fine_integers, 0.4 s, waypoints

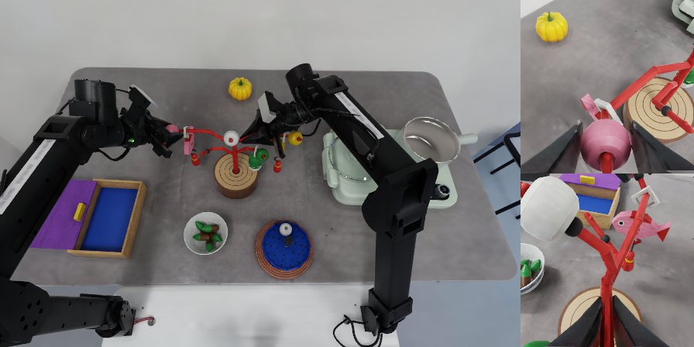R 392 13 202, -15 82 -55, 98 18 1, 8. L 395 184 227, 51 -56 -65, -72 -69 3, 33. Camera 0 6 770, 46 -4 -89, -1 -100 4
39224,1336,20224,-14412,-17460,-7939,752,39476,18442,22688,23788,-9930,10711,3277

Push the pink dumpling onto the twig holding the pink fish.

39139,886,18410,-14975,-17728,-7313,0,39044,18066,21912,23823,-9923,10258,4604
